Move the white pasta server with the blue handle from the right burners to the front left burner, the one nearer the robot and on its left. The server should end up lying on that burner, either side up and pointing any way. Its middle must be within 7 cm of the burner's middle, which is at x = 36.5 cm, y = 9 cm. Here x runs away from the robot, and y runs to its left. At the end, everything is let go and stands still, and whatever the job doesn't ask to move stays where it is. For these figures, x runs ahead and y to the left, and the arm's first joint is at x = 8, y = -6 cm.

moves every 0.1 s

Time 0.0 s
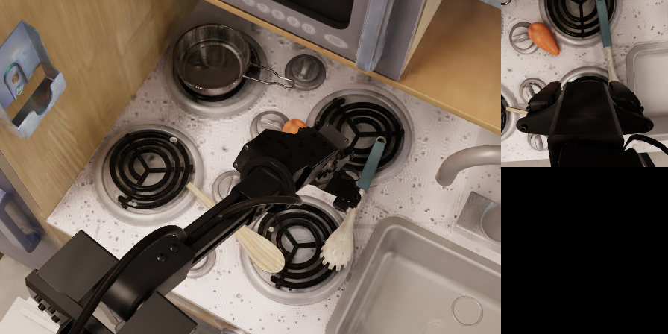C566 R519697332510597523417496556056

R511505501499496500492
R522509502498493500492
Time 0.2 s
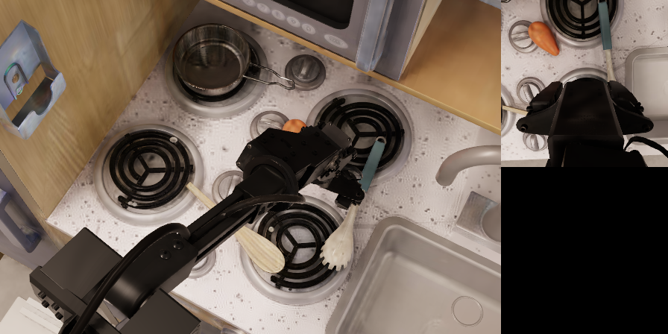C566 R521697333510597522414497551051

R518508500498497501495
R515511499498498502491
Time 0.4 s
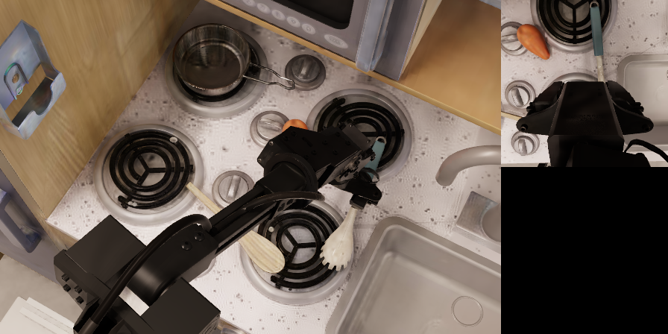C566 R525699333509597521412498548047

R514513501498495501491
R514515500498496502495
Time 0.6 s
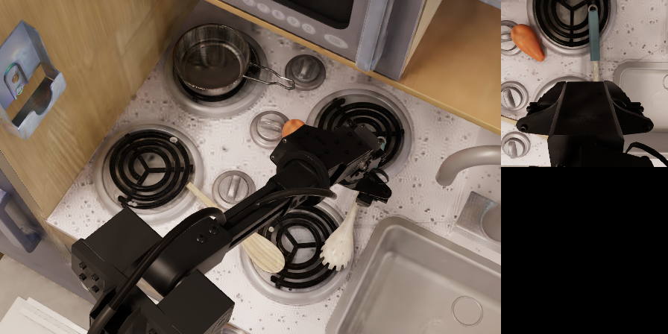C566 R528701334508598520410499544040

R512512499498498502500
R510510499498499501500
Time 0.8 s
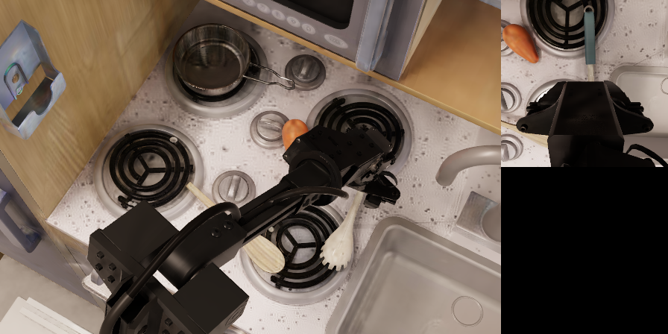C566 R530703334507598519409498542040

R506509499499498501500
R504509499
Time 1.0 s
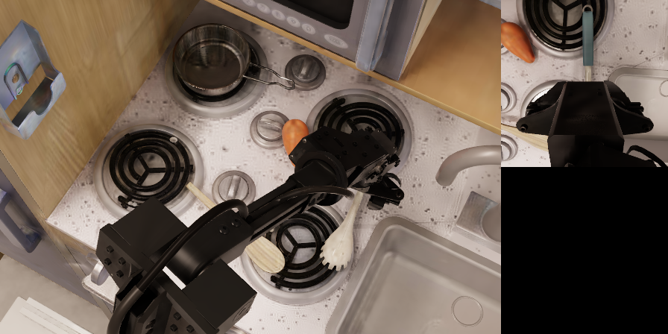C566 R530705334506598518408499540040

R504509499500499501500
R503508500500499500500
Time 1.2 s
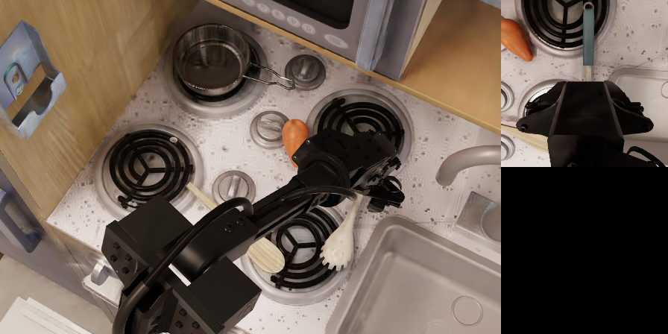C566 R531706333505598517408498539040

R504508499499499500500
R503506500
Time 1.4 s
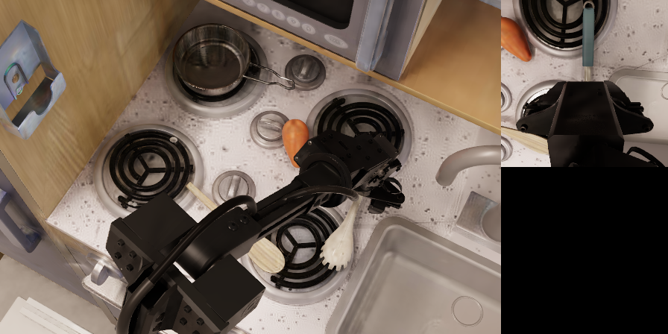C566 R531707333505598517407498538040

R503504499
R503501500
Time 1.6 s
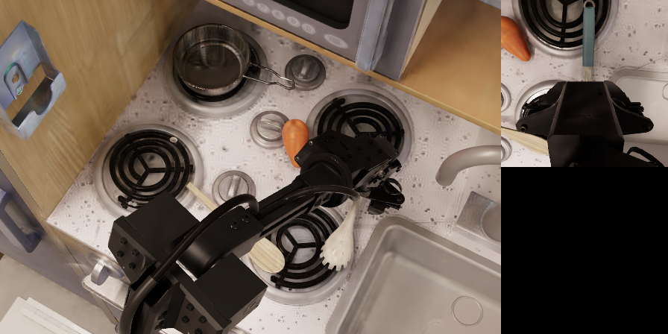C566 R531708333505598517407498538040

R502501500
R502502500
R502502500
R502502499
R502501499
R503501500
R502502500
R501501500
R502501499
R502501499
R502501499
R503501500
R502501500
R502501499
R502501500
R502501500
R503501499
R502501499
R502501499
R502501499
R502501500
R502501500
hold
R503508500
R504515500
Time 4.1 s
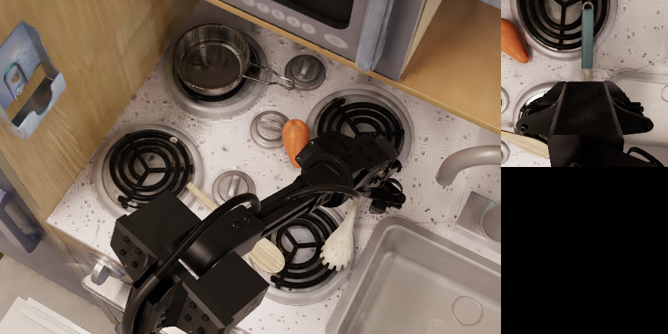C566 R531709334505598517407499537040

R503519499
R502519498
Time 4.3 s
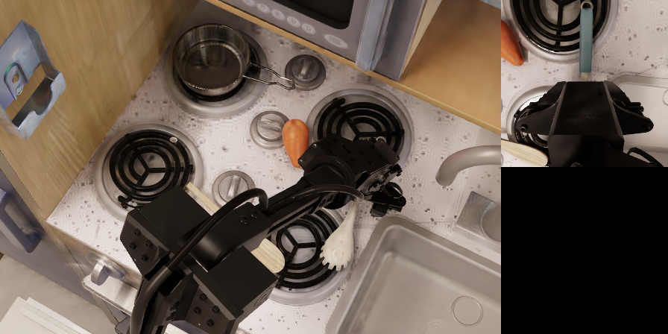C566 R532712334506598517407499537040

R501515499
R502512499
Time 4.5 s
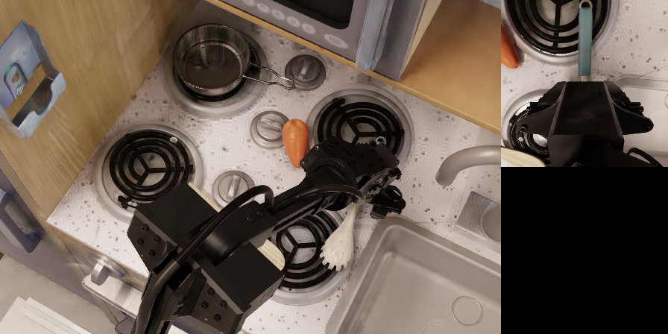C566 R532714334506598517407499537040

R501509499
R501507499
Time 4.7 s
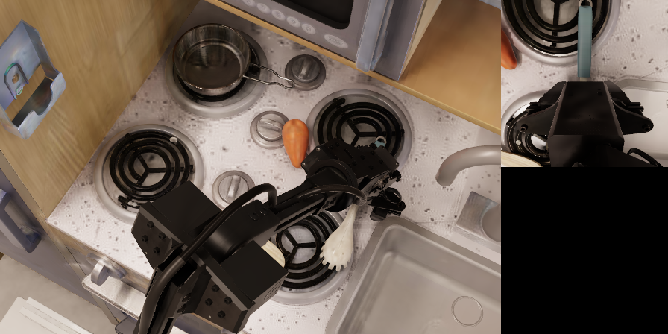C566 R533716334506598517407499537040

R501504499501501501460
R500502499501501501460
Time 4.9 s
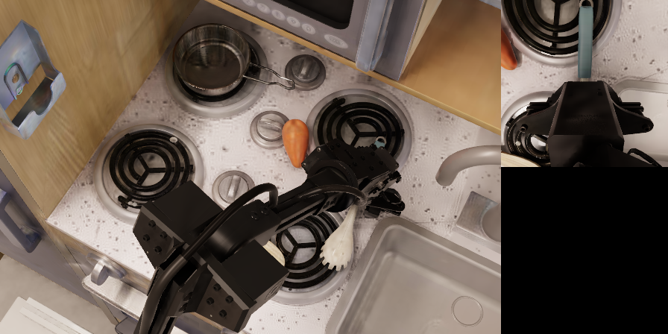C566 R532716335505598518407499536017

R501502498500501500475
R501502499500501500492
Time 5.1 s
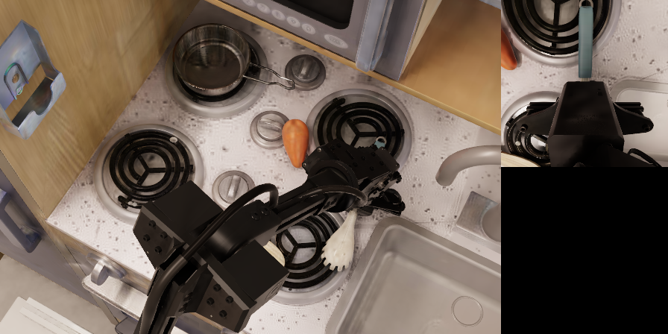C566 R533716335505598518407498536009

R502502499500501500492
R501502499500501500492
R502492499
R502483501
R502469501
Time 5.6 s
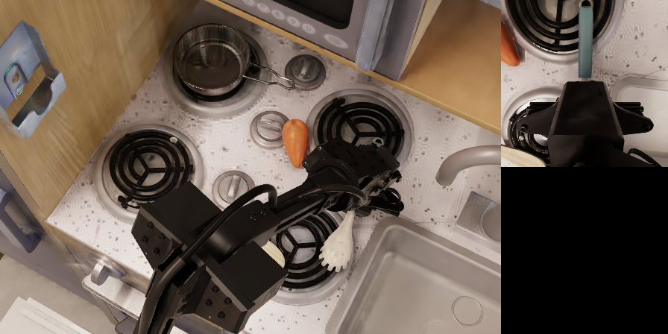C566 R532714334503599516407497536009

R503456501
R504467501502501498492
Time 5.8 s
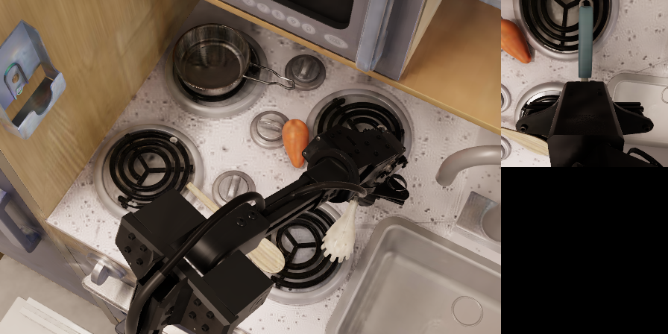C566 R532706335503598517407497536009

R504485501502502498492
R502497499
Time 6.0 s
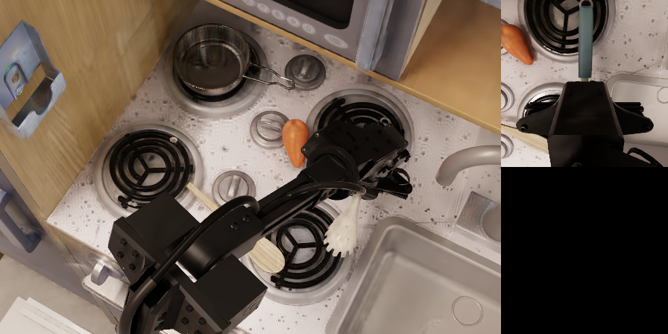C566 R532704335504598518407497536009

R502499498
R503498498
R502498499
R502498499
R502498499
R502498499
R502498499
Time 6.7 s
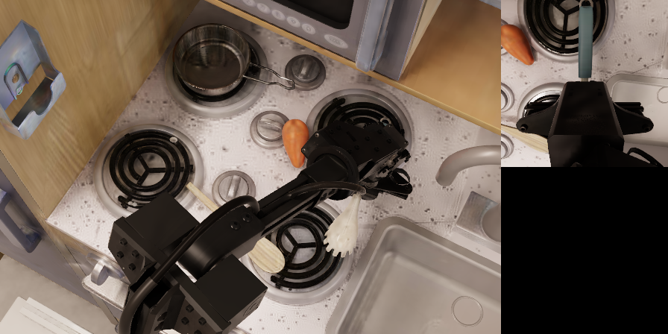C566 R532704335504598518407497536009

R502498499
R502498499
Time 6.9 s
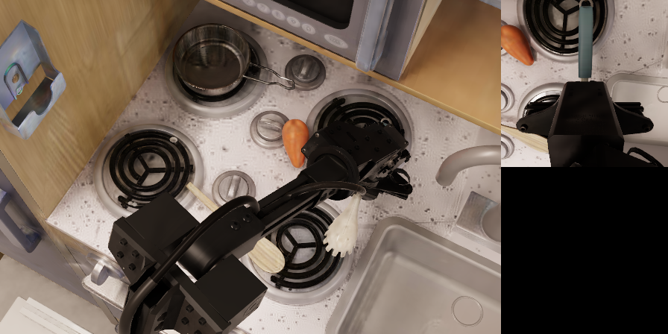C566 R532704335504598518407497537009

R502498499
R501498500
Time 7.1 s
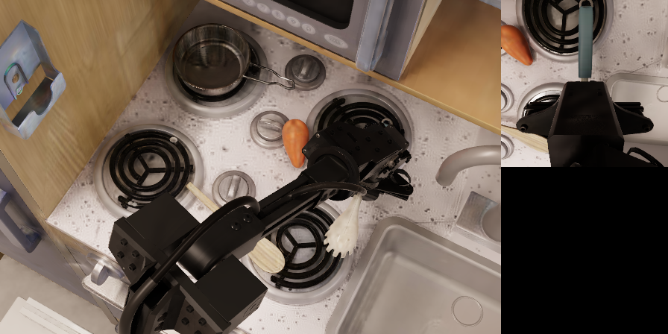C566 R532704335504598518407497537009

hold
hold
hold
R501498500
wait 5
R486498503500498500492
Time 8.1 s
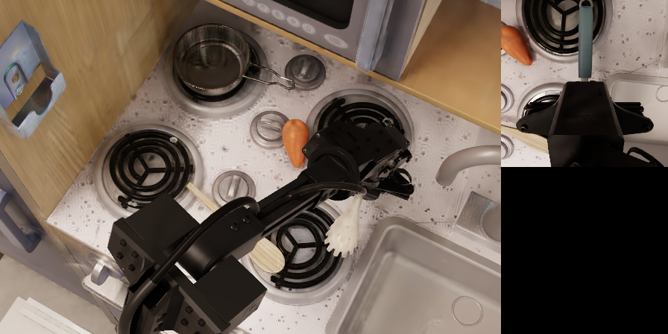C566 R532704335505598518407497538009

R471497506500496500492
R476497506500496499492
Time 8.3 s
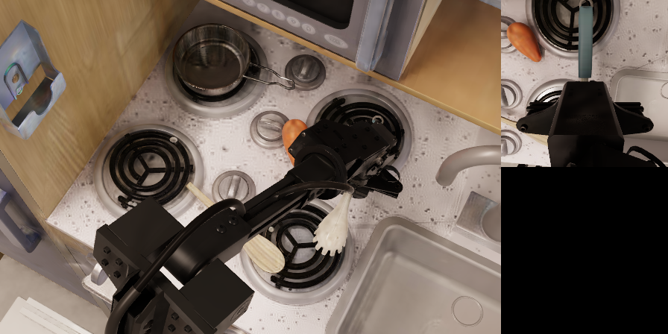C566 R528702335504598518407497536009

R472499509500494500492
R467499509500495500492
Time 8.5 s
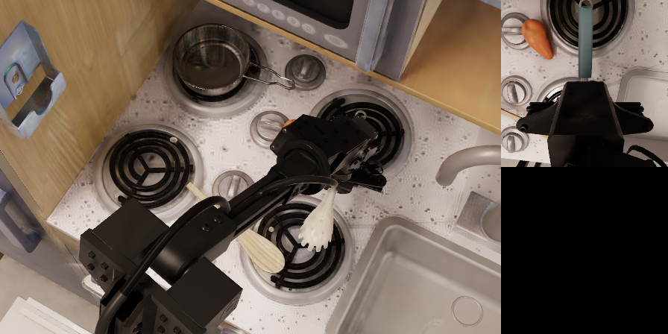C566 R523702336504598518406497535009

R461498510500494500492
R471499509501494499492
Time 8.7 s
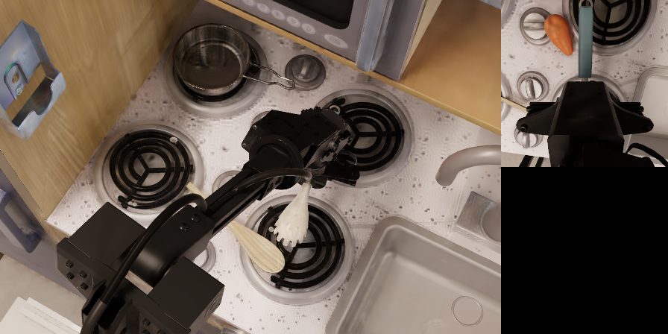C566 R517701338503598518405497532009

R471500507500494499492
R466501507500495500492
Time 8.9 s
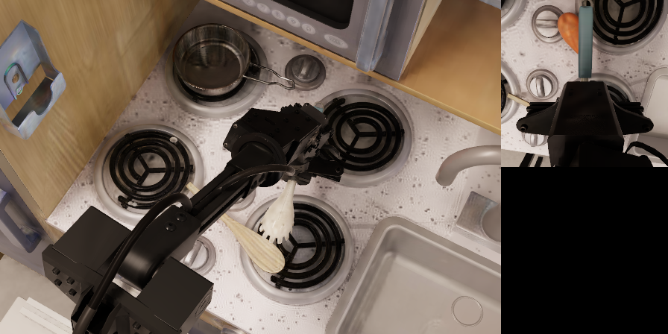C566 R512701339503598518405498530009

R460500510500493500492
R471501508500494500492
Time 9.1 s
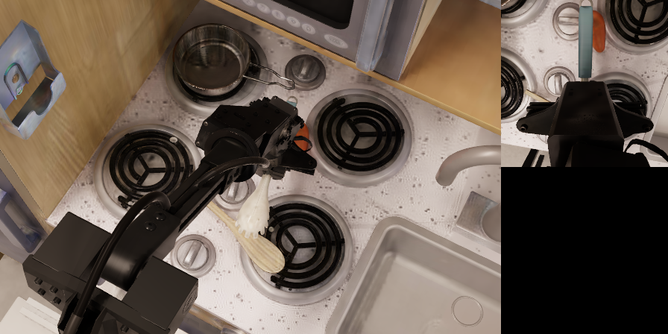C566 R505701340503598518404498527009

R471502507500494500492
R466502508500495500492
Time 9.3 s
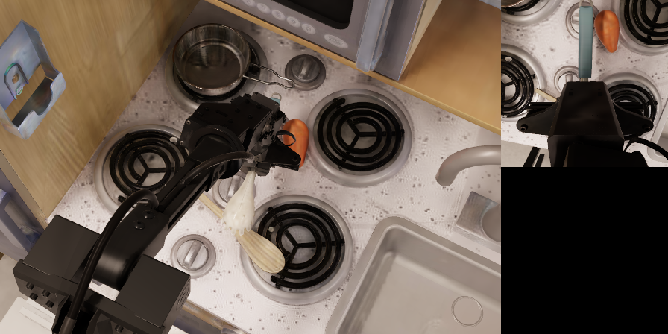C566 R501701341503598517403498525009

R459501509500493500492
R470501507501494500492
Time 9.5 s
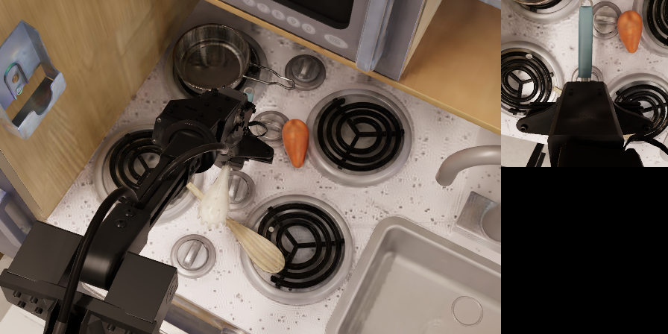C566 R494701343502598518402498522009

R471501506501494500492
R466502507500494500492
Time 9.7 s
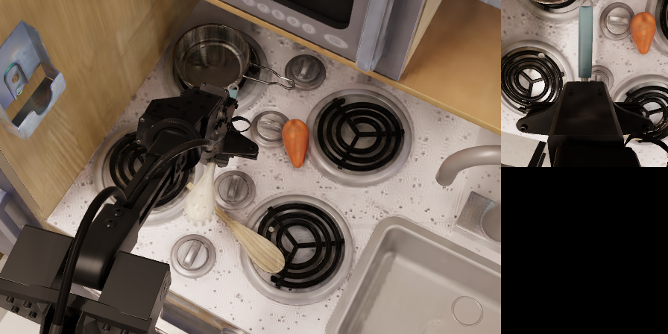C566 R489701344502598518402498520009

R459502508500492500492
R471502506500494500492
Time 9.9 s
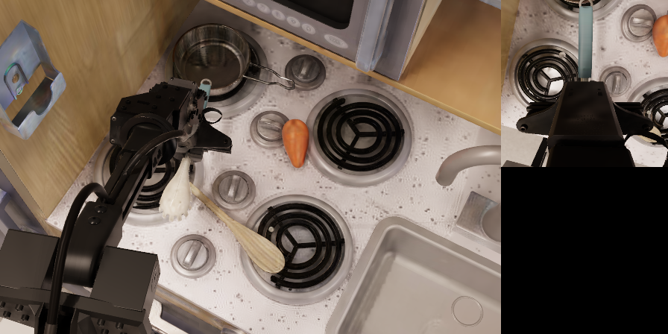C566 R482701345501598518401498517009

R472508505500495500492
R469515506500497500492
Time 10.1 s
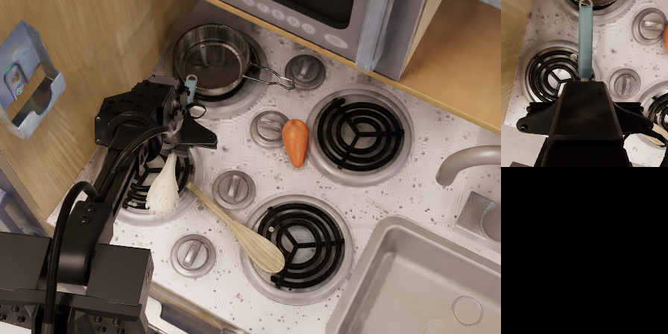C566 R478701347501598520401498516009

R468516505499495500492
R478526501498496500492
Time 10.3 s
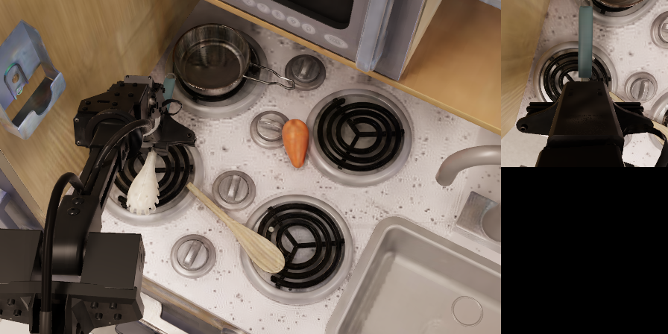C566 R473704348501598521401498514009

R487533499
R493531496497498500492
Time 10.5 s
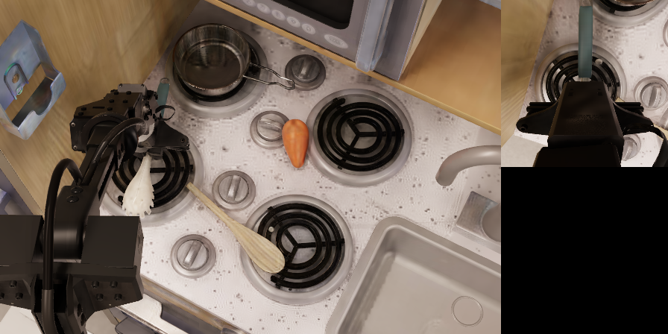C566 R471709348501598521401498514009

R495525496497498500492
R497517497
